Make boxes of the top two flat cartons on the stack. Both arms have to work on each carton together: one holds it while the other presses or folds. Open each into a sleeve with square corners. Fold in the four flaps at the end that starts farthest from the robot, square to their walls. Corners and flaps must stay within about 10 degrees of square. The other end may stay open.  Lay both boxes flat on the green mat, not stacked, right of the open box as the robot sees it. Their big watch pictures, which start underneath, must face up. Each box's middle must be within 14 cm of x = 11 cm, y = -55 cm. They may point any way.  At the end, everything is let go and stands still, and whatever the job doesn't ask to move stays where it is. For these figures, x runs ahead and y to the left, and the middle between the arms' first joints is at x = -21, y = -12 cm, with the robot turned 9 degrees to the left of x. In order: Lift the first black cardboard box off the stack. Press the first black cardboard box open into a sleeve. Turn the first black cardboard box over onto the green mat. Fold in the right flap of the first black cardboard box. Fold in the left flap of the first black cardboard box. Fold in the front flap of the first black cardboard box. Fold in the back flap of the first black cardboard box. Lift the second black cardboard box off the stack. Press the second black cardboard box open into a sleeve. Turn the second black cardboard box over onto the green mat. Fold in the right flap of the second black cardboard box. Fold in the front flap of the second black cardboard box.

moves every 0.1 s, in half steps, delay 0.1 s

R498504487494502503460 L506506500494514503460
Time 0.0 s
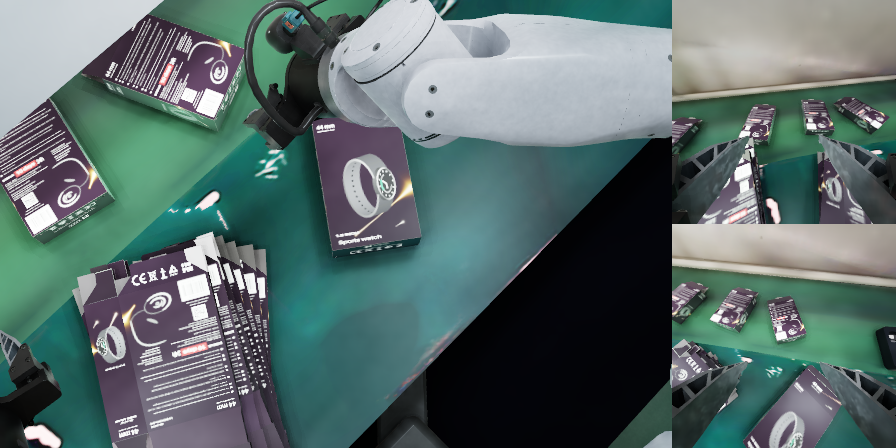C576 R484703338454583533560501580082e592657315 L415700270452557567581500558083e468684155

R497508475487504504460 L510512499487526504460
R495512462483506506460 L508516494482534507472
R494514458482508507476 L511518494480540509491e409404461
R494518449479508507489 L507518493480542509500e409394470
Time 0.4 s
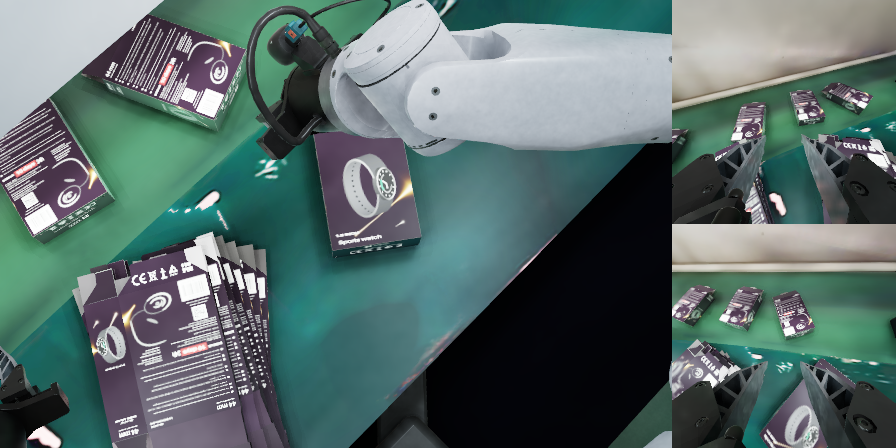C576 R483705331452584525563513577028e593658314 L419703270468563571593507536040e459674150

R493518448479508507500e504502496 L507520490476542510500
R493518448479508507500e504502496 L506518491479540510500
R495516448479506507500 L508516494480540509500
R495518448477506509500 L507518496480542509500
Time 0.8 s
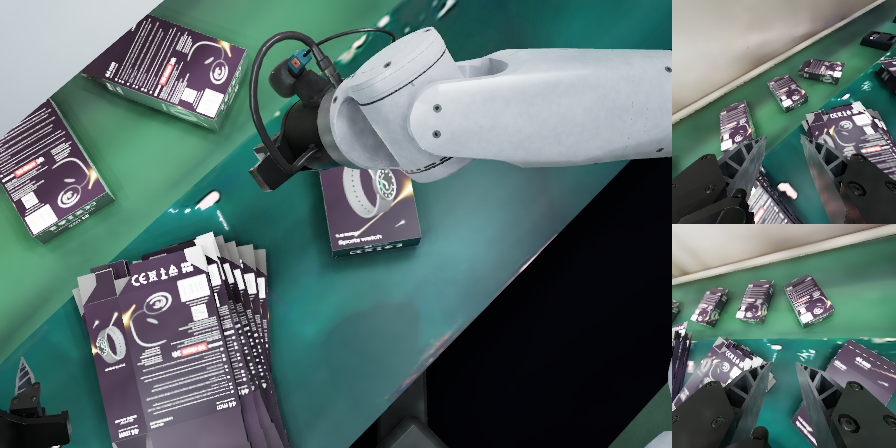C576 R481708320448584515566528570026e594659313 L422708269486572567599516504040e446659149

R495518448477508509500 L508516497482542510500e462462524
R495520448476508507500 L507514496480540509500
R493518445476508507500 L508514497480540509500
R493518445477508509500 L507512501483540509500
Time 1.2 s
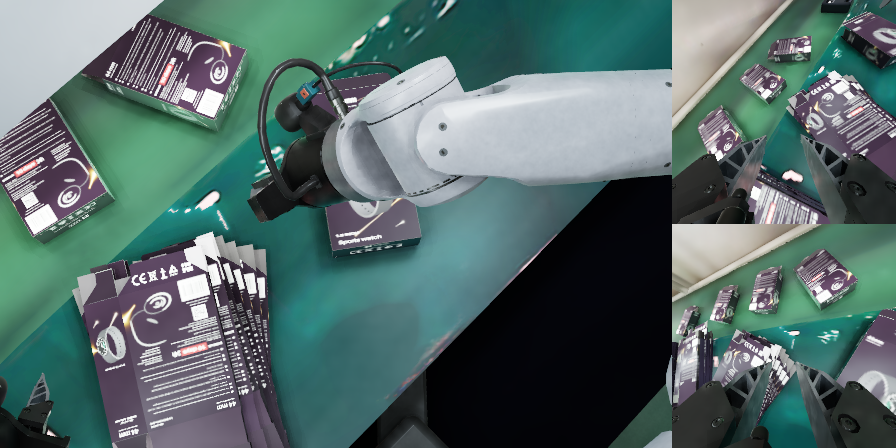C576 R480711310444582504568543559026e595661311 L425712267501582558593520470040e439653154

R494516443477508509500 L513514501483542506500
R495518445476508507500 L513514501482542507500
R493518445476508507500 L513516501482540507500
R493518445476508507500 L513514501483542506500
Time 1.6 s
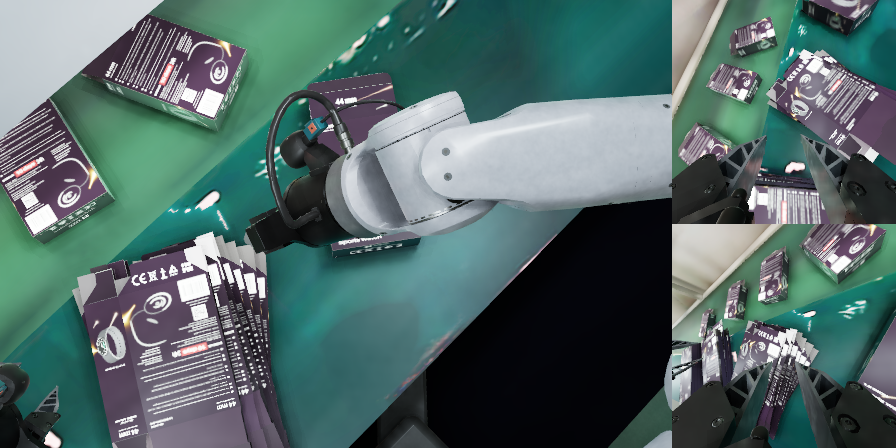C576 R479714299438579495568556547026e597664308 L428716266513589543578517440040e435652163

R494518443477508509500 L513516501482542507500
R494518443476508507500 L513516501482540507500
R495520442476508507500 L516514501482542507500
R494518446477508509500 L514516500482542507500
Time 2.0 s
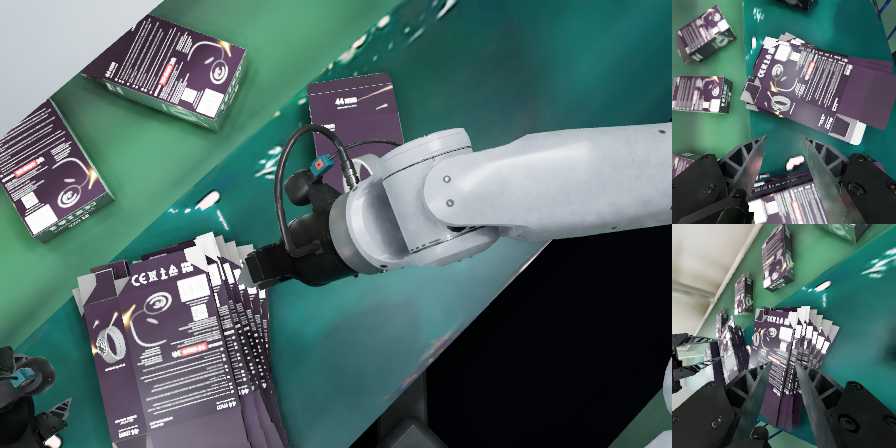C576 R477717288433573486566567532026e598668304 L431720265519595525555510417040e432652173

R497520446477506506500 L516516501480542506500
R497516455482506504500 L513514501483536506500
R497514463484506504500 L511512503486532506500e488476547
R500508477492502503500 L507506501492518503500e490476527
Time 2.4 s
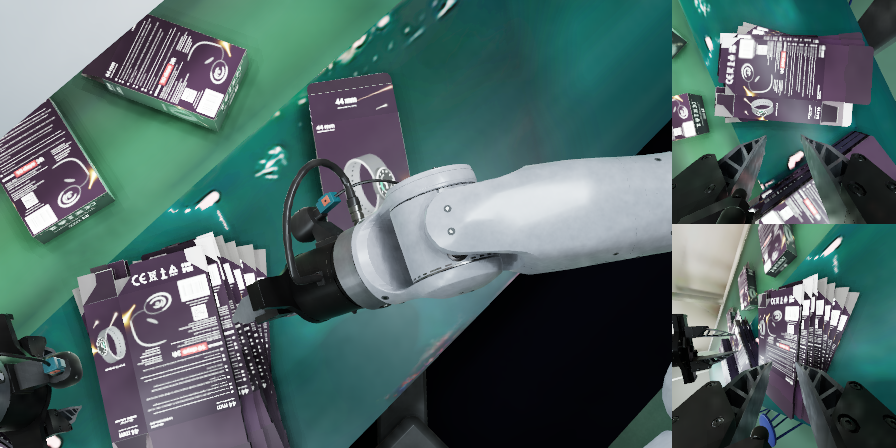C576 R475720279429567480564574520026e599670301 L434723264521598507530501405040e430652183

R501506490 L497500503499506501500
hold
hold
hold
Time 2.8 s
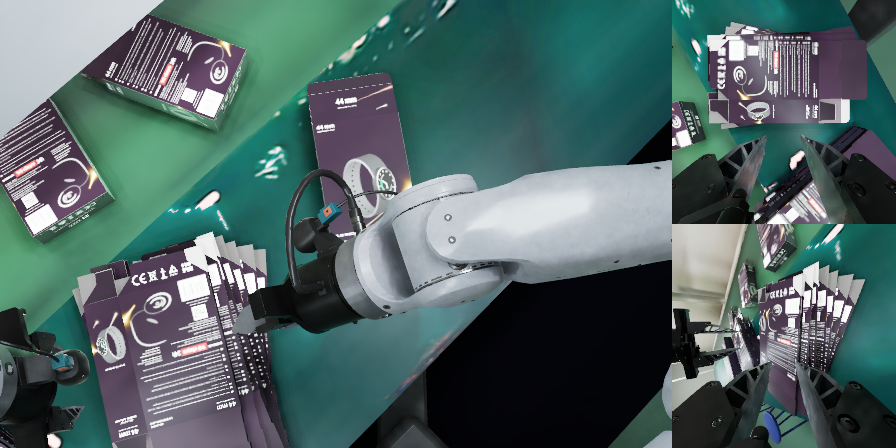C576 R476720278429567479564574519026e600671300 L434723265520598506528500404040e429650185

hold
R501514499 L504526501
R501526499 L510552504
R504536496 L513556501
R503536494 L510546501e500502514
R503536494 L506532500e497494511
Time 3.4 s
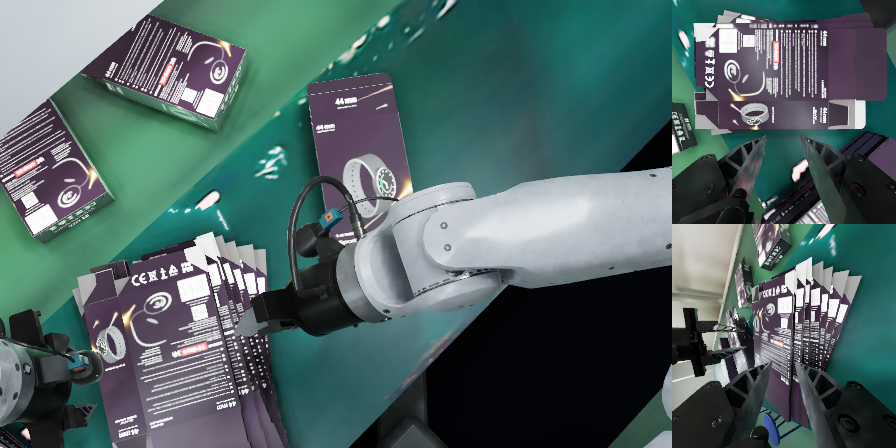C576 R476727278428567480564574519026e600672299 L436733266521598507528501404040e430652187

R503532494 L501520499
R501526496 L506508503
R500520497 L513502504
R499514499 L520500506
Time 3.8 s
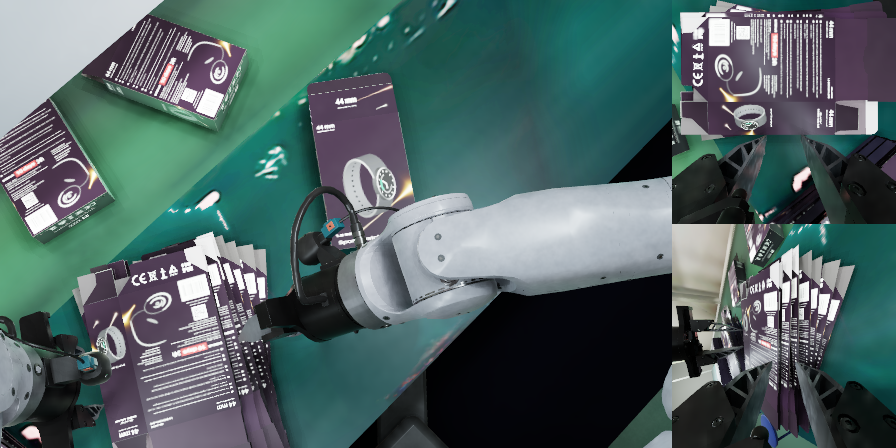C576 R476732278429567480564574519026e599674297 L436735266520598506528500404040e430652188

R500510497 L524502507
R500506497 L524502507e496490510
R500506497 L521502504e496488510
R499504499 L514498503
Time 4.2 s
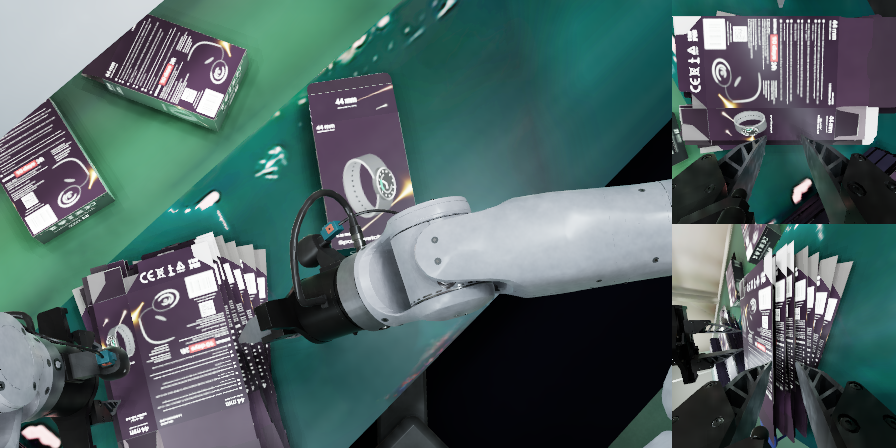C576 R476733278429567480564574519026e599674297 L440736267520598506528500404040e430651189

L511498503
L510498504
L510500504
L513500504
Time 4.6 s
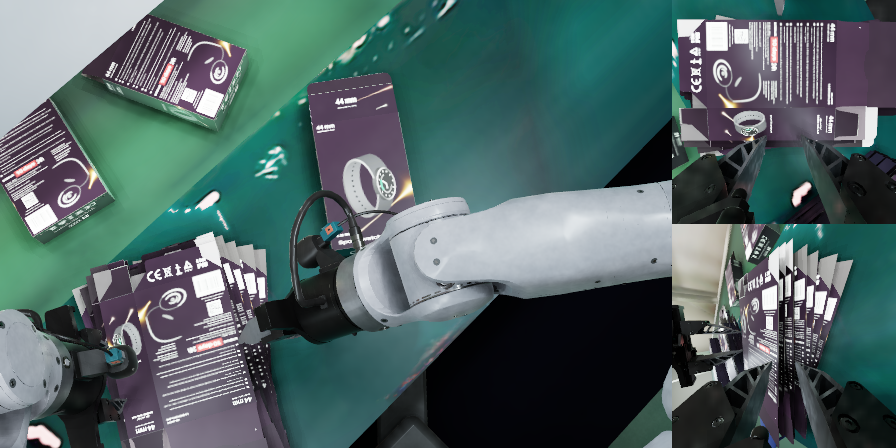C576 R476734277429567480564574519026e599675297 L442735267520598506528500404040e429651189

L513500504
L511500503e497490509
L509500503e496488507
hold
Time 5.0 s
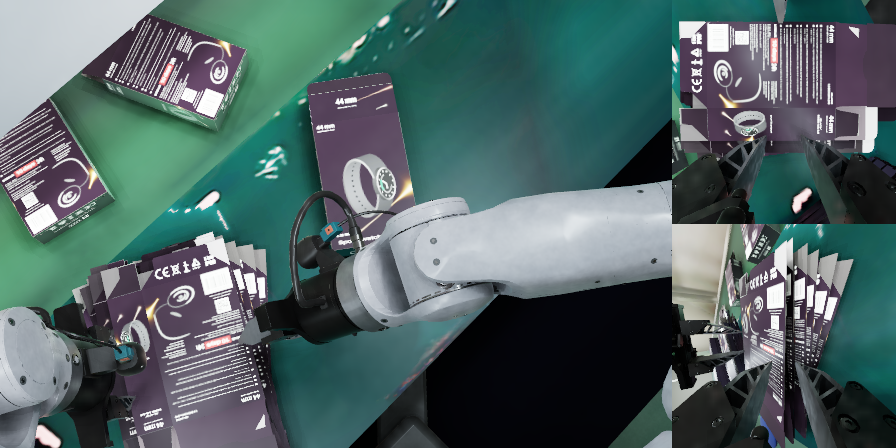C576 R476734277429567479564574519026e599675297 L444735268520598506528500404040e429650190

hold
hold
hold
R493500499
R484500496
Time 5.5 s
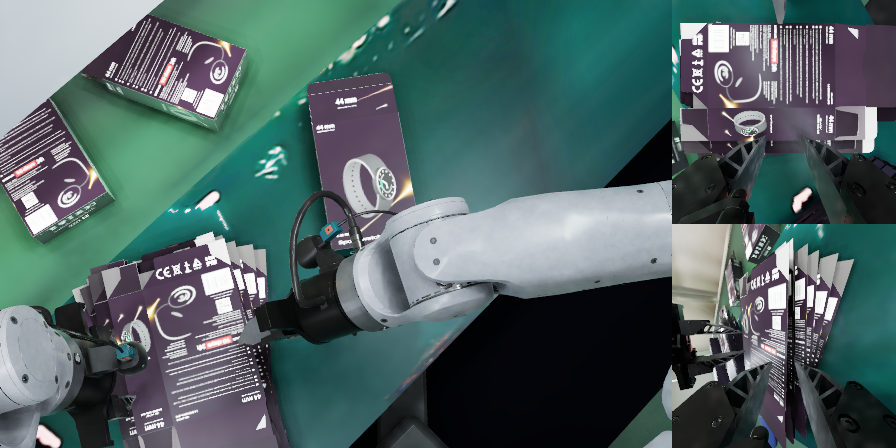C576 R475734277429567479564574519026e598675297 L444735268520598506528500404040e429649190

R484498496
R487498496
R491496497499500504500
R493492499496500507500 L500502500
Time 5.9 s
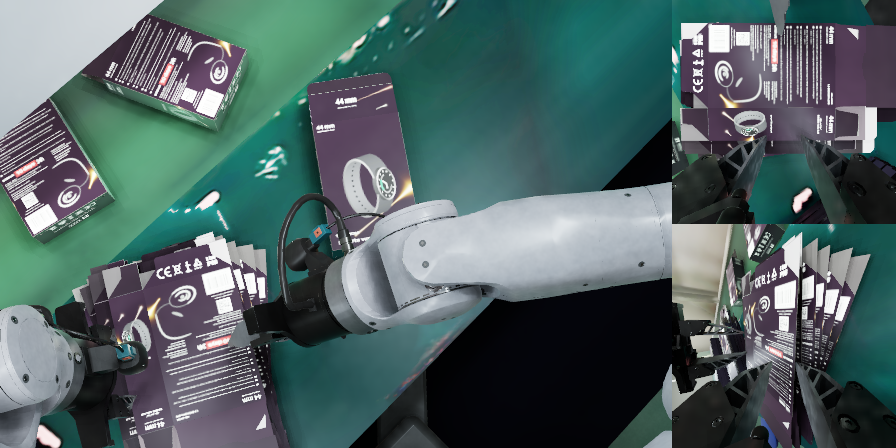C576 R473733276428566479563575519026e597676296 L444735268520598506528500404040e429649191

R491478497494500514500
R487466499494502520500
R480472494495500523500 Le497490503
R476482493493500521500 Le496488504
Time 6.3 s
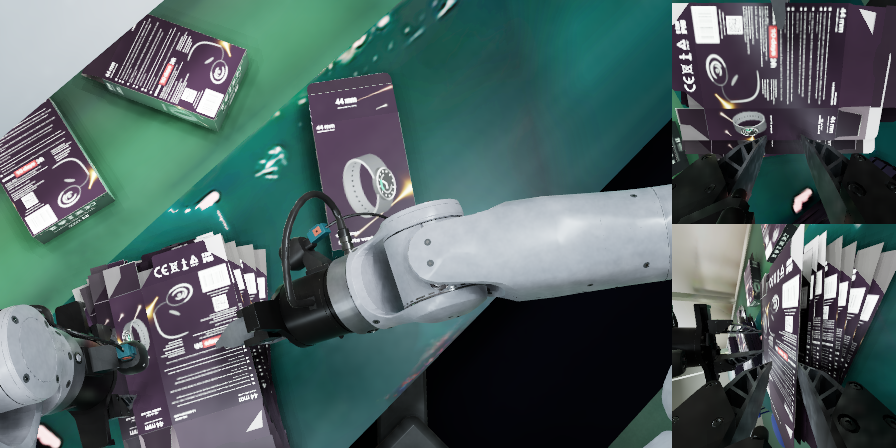C576 R469727275419554476552584516026e597677296 L445736268521598506528500404040e429649191

R482492496494502514500
R484494496496500510500
R483494494496500510500
R484494496497500509500
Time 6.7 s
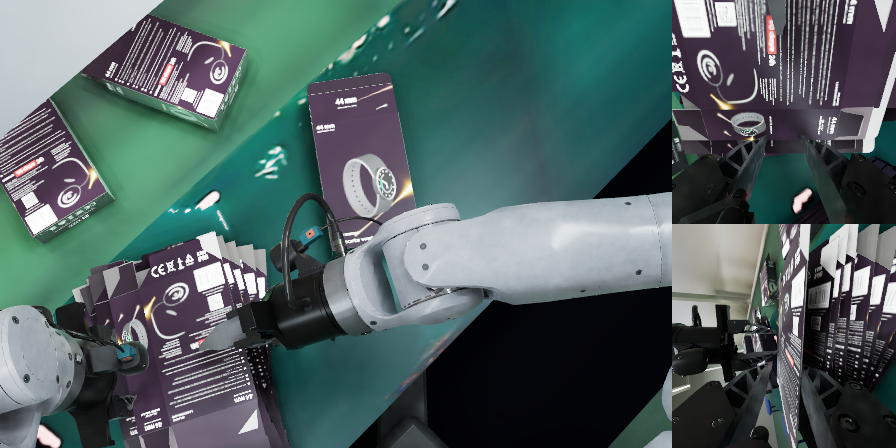C576 R465725274415545475543589513026e597678294 L444736268520598506528500404040e429648191

R487494496499500507500
R489494497499500507500
R491496497497500506500
R491500497497500506500
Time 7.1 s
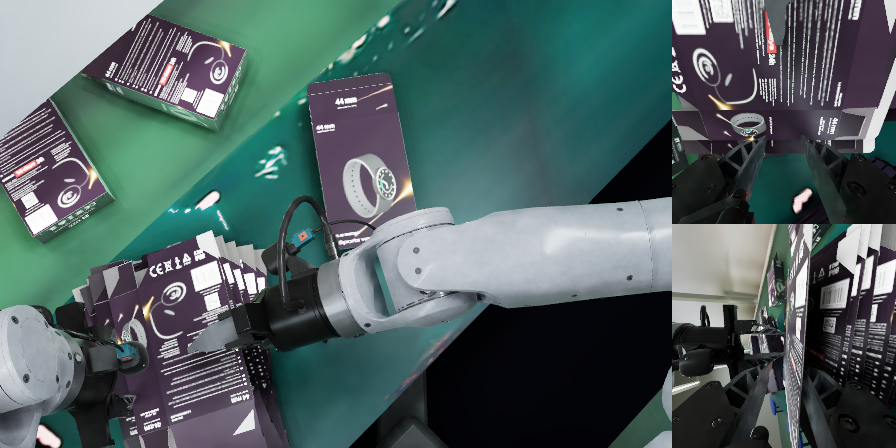C576 R463724274413541474539591512026e595680293 L444736268520598506528500404040e429648191

R491500497499502507500
R491502497
R496502499
hold
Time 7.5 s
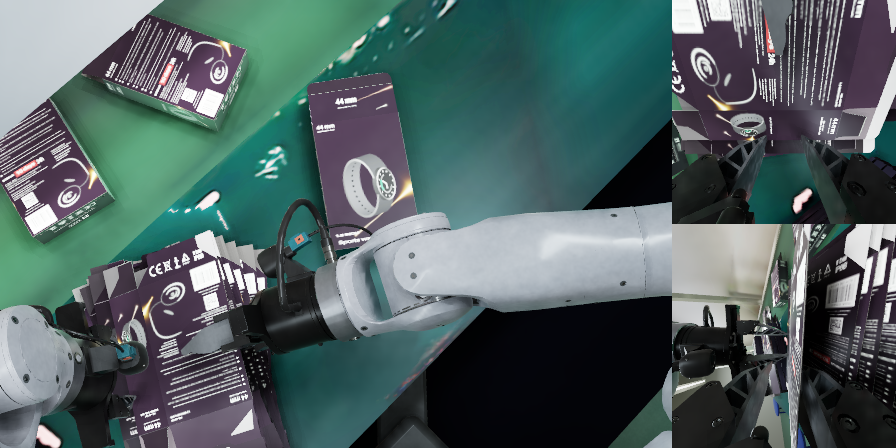C576 R461725273411538474536592511026e595681292 L444736268520598506528500404040e429648191

hold
hold
R499500501499500501494 L491490497
R499500501499500501494 L483480494
R500500500500500500488 L472464492
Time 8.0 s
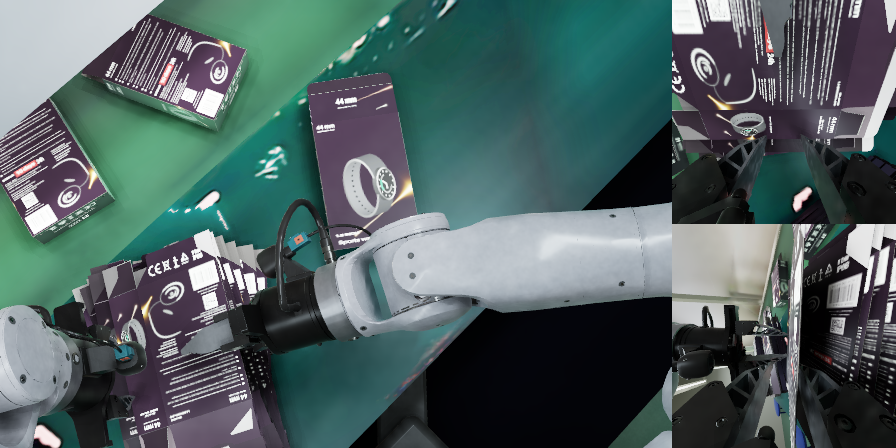C576 R461725273411538474536593511021e595680292 L443734267520598506527500404040e428647190

R500498500500500500489 L469452492
R511464506510488496491 L475448497
R521430513520478494493 L484452499
R536412535531470494495 L499452501503500497500
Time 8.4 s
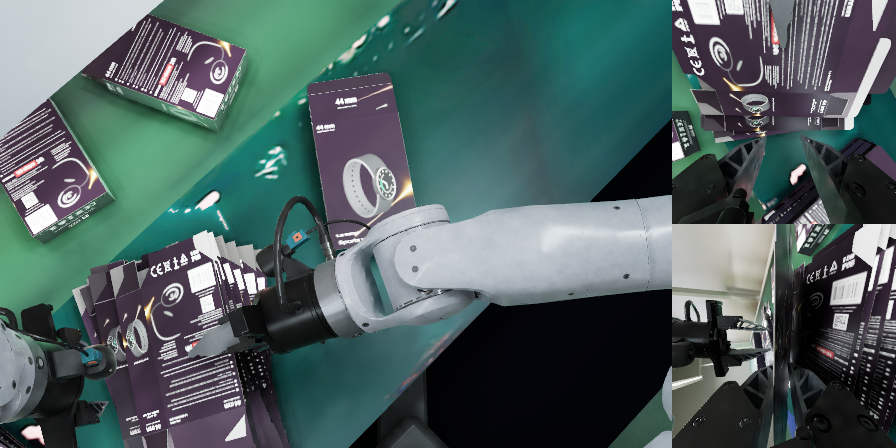C576 R463718273414542469537591519004e596676296 L439725266520598506527500404040e427643188

R553422543535466490500 L509452503504498493500e494472489
R560432556540464488500 L525460505507496487500e496478484
R565442559541462490500 L538472504510494484500
R574458562541464490504 L554480505511492477500
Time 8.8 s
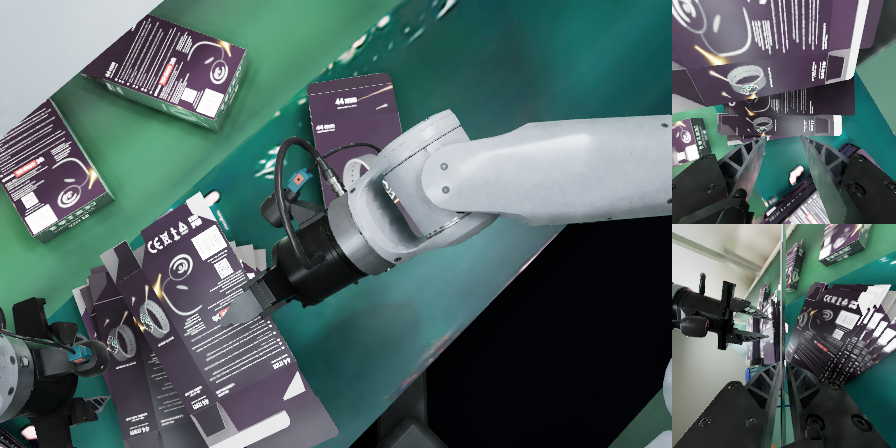C576 R476704281429557459534579551004e600662307 L444717267529595511530502405040e427640185

R582472562540464488500 L561484507511492474500
R592490560538464487500 L564488507511492474500
R598502563538466487500 L565488508513492476500
R604508560538464487500 L564488507514492474500
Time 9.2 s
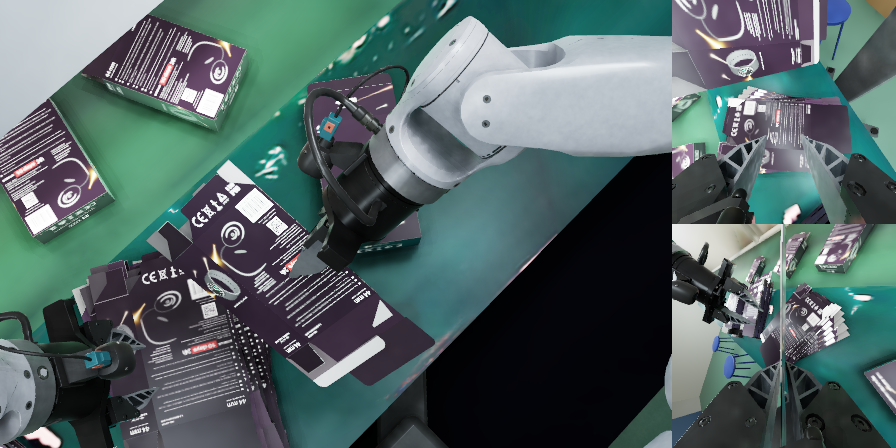C576 R494702292445573460521559578004e607645311 L458714269545586522536504407040e427642180

R604510557537464486500 L565488505513492473500
R605510556537466486500 L564490507511492474500
R605510556537464486500 L564490509511494474500
R609510554537464483500 L562492517511494474500
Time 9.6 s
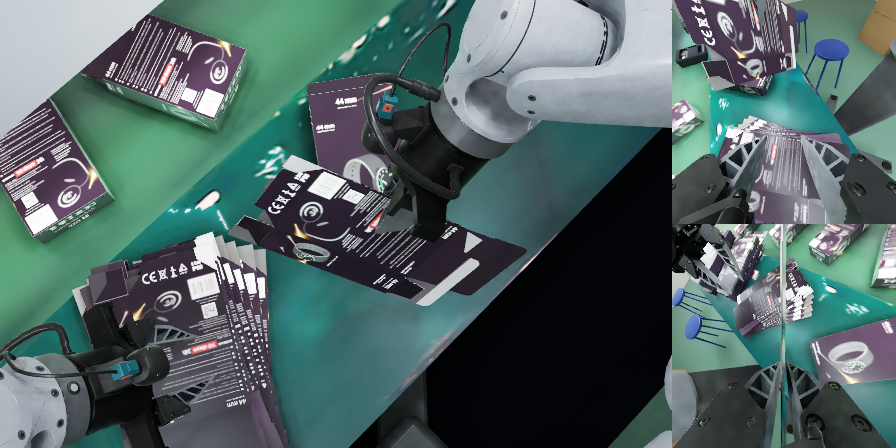C576 R515703303462587469500533594004e613628308 L471711272560573532542506409040e429646176

R608510553535466484500 L560496522510492476500
R609508554535464484500 L560500531511494477500
R612510554537464483500 L560504536511496477500
R611510553537466483500 L558504538510494476500
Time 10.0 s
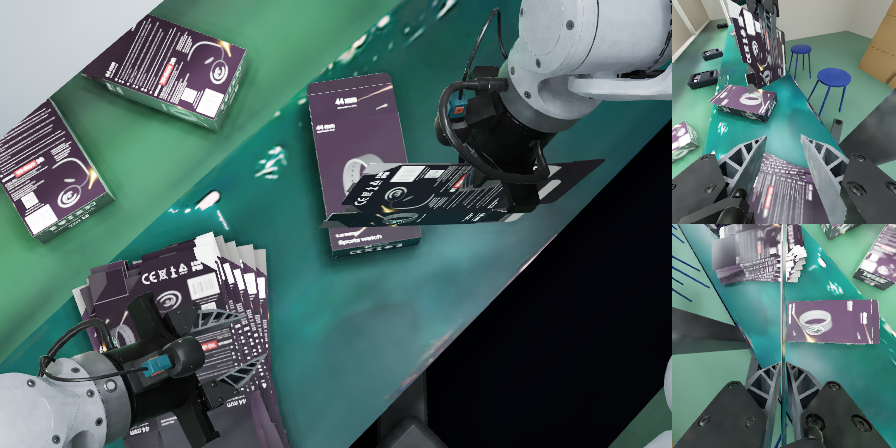C576 R535705315476596486475507596004e617610303 L483710278569559541547506412040e431652177

R614508550534466483500e502412452 L557504539508494477500
R609520554532468484500e500434460 L555504538510494479500
R602532556530472487500 L557502539511494477500
R592552552523480489500 L558504538510494476500
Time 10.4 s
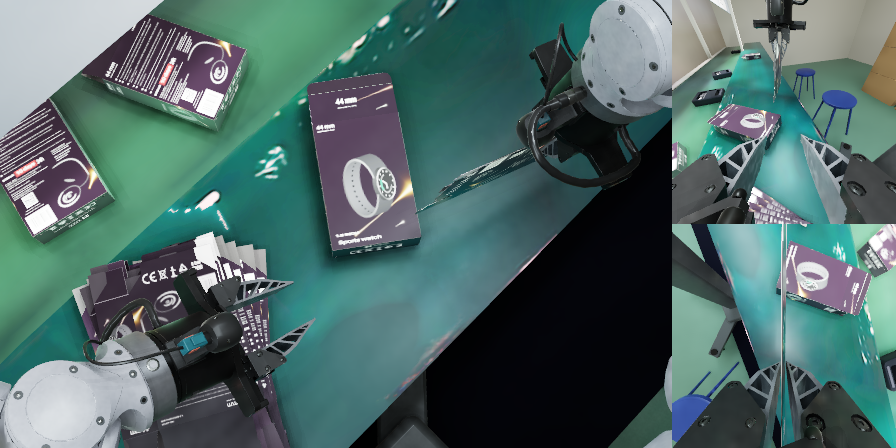C576 R555709326486599506451487586004e616597297 L495710287576544548552504415040e434659182

R591566550515484490500 L557504539510494476500
R562560533508490494500 L555504538510494479500
R540550517504496496500 L554504536510494479500e536552521
R516536504 L548502531507494482500e534546517
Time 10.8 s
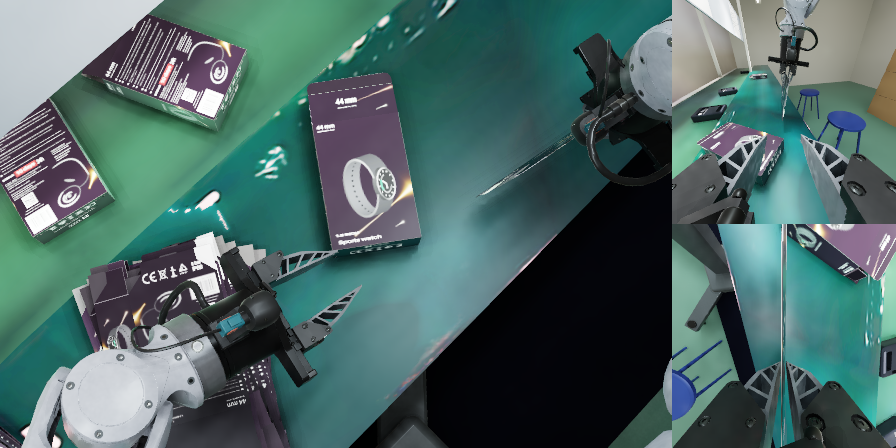C576 R568721335489598515443482580004e615596298 L506711295579527554556502417040e438668187

R506528497 L540504528506494483500
R501514499 L521502515504498490500
R506506500 L504502504
R509502503
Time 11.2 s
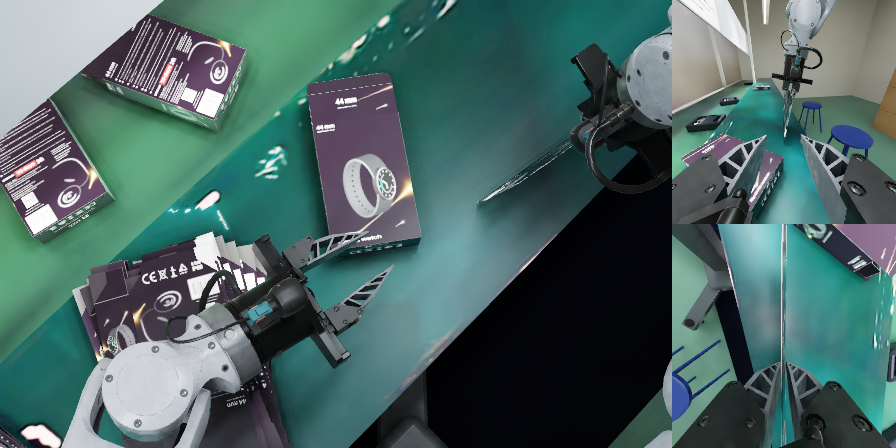C576 R567724334489598514443482580004e615599300 L511711298580520557558500419040e443673190

R509502503
R509502503
R509502503
R507502504
R507502504
R507502504
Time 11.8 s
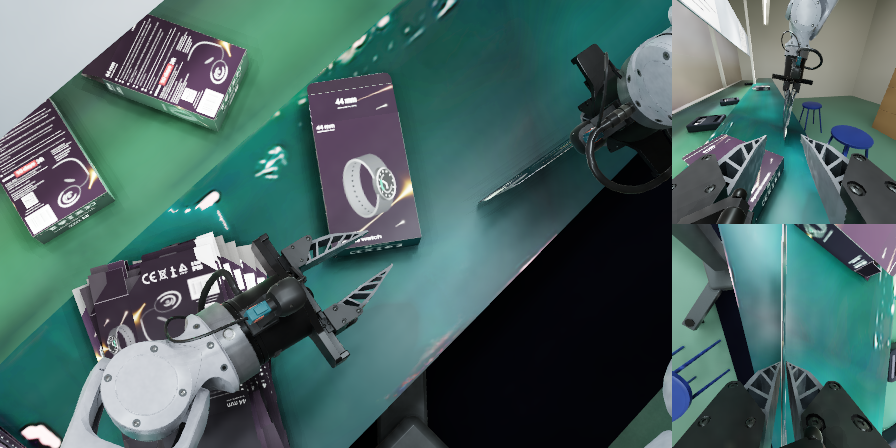C576 R569724334490598514443482580004e615599300 L511711298580520557558500419040e443673190

hold
hold
hold
R499504499493500496540
R499510499486500489540
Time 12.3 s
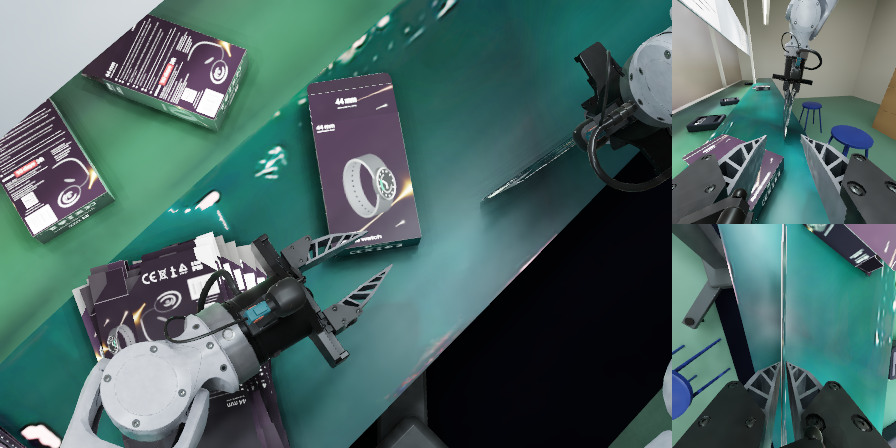C576 R569724334491599512443485581016e615600300 L511711298580520557558500419040e443673190

R494512503486500489540
R493512501484500490535
R496512501484500490522
R493514504484500490508
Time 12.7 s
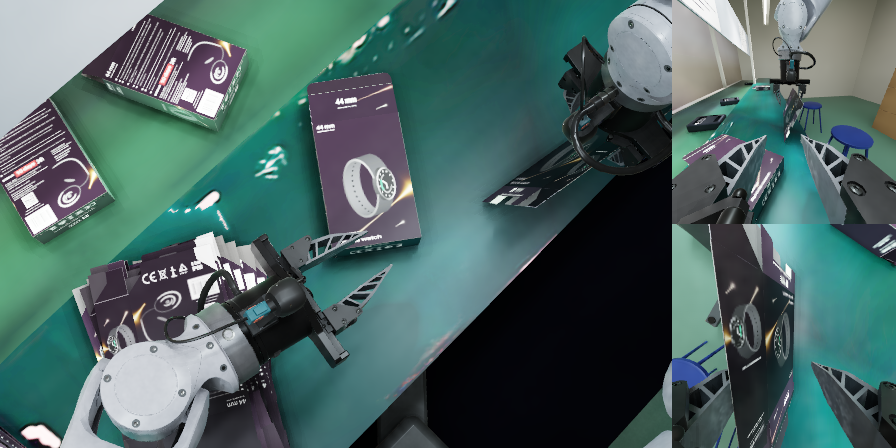C576 R569727334501600500442500581069e615608304 L511711298580520557558500419040e443673190

R493514501484500490500
R492514500483502492500
R493512501490502496500
R492510503
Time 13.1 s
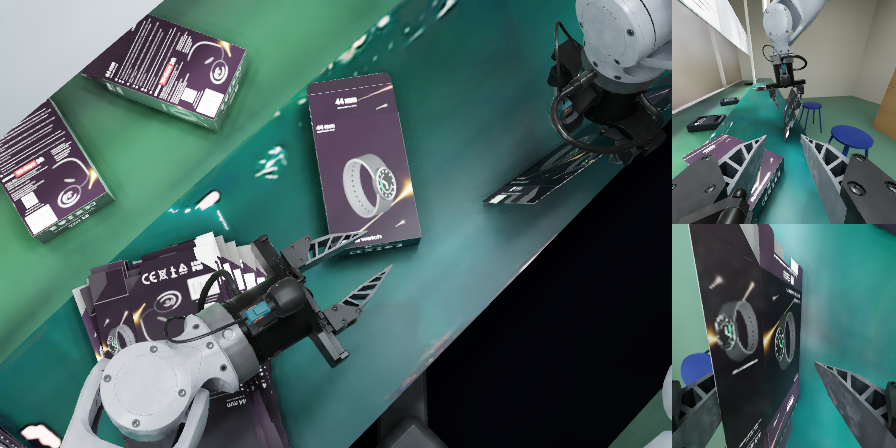C576 R569729334507599490442512581070e615616307 L511711298580520557558500419040e443673190

R496508499
R499506499
R499506501
R499506501
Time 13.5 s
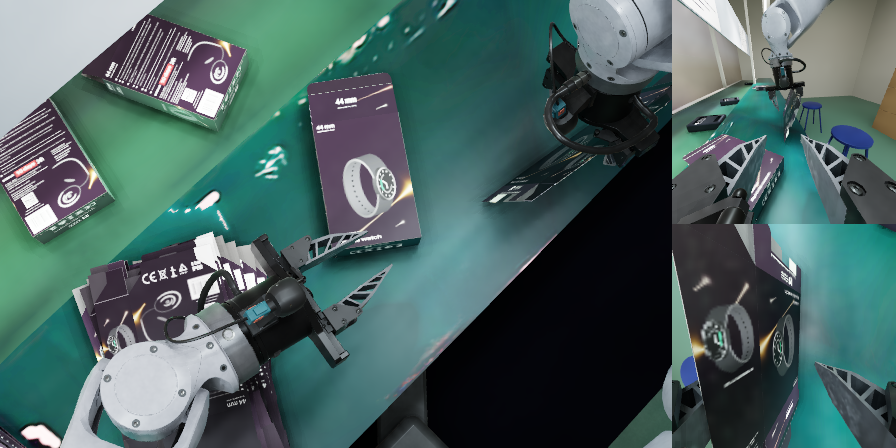C576 R569730334507599490443512581070e615618307 L511711298580520557558500419040e443673190

R499506501
R499508501
R497512503
R496516504
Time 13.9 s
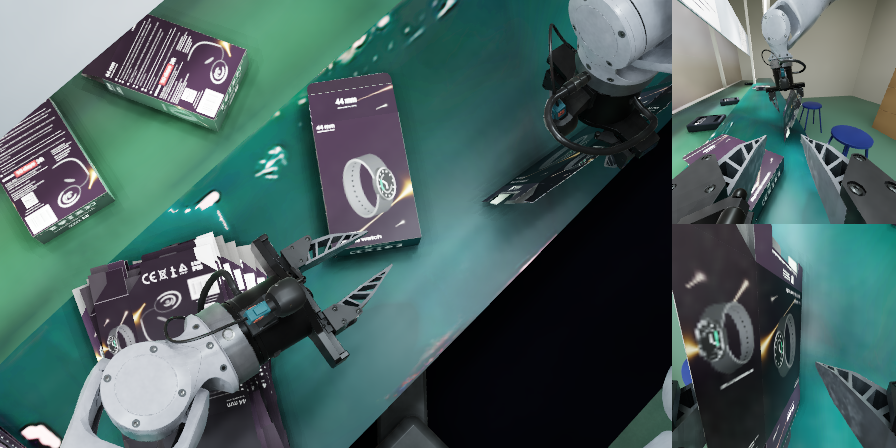C576 R569732334507599490442512581071e615619307 L511711298580520557558500419040e443673190

R497516500501500501500
R496518501503500503500
R497518503504500504500
R496518504507500504500
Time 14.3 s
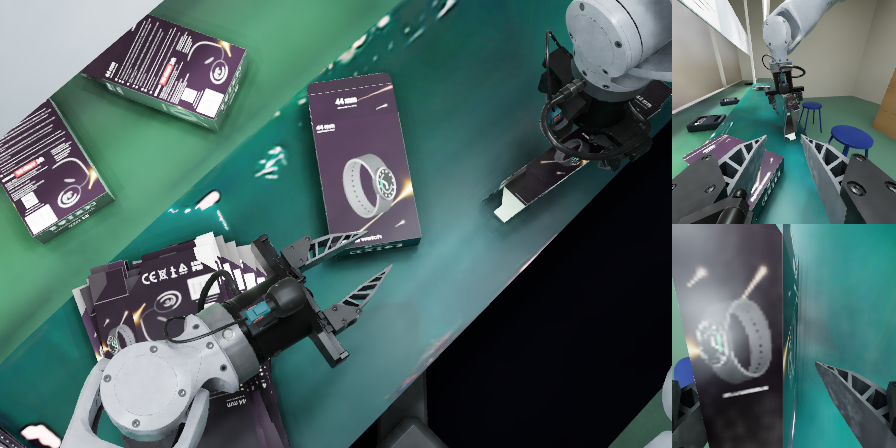C576 R568735335505600493442509581071e615621308 L511711298580520557558500419040e443673190

R497512503509500506500
R497508503507500507500
R501502504507500504500
R499500504507500504500
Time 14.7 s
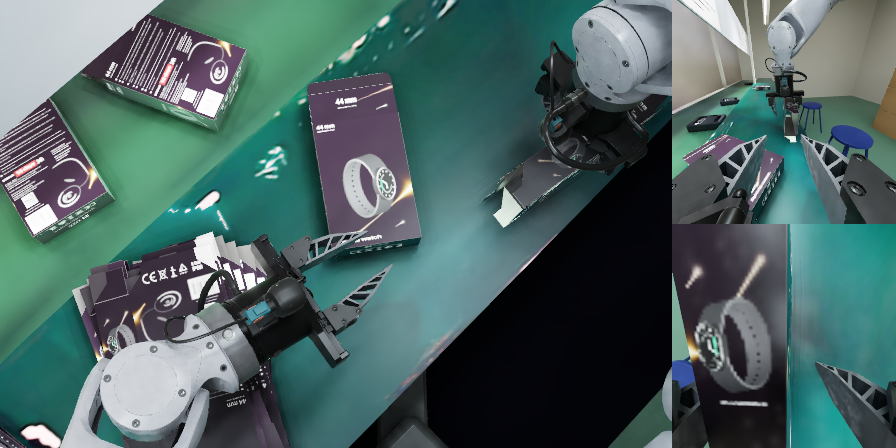C576 R567737336501600498442502581071e615620308 L511711298580520557558500419040e443673190

R503500497
R507500493
R508500491
R506500491
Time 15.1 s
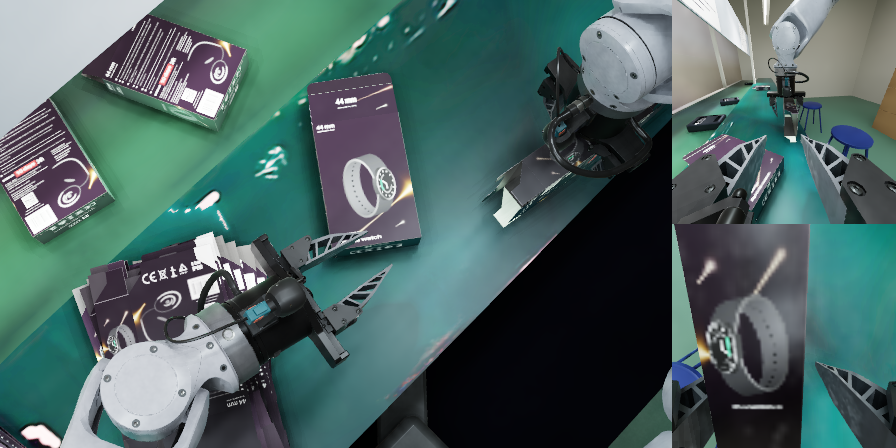C576 R568738335500600500442500582071e615618307 L511711298580520557558500419040e443673190

R506500491
R506500491
R506500494
R503500497
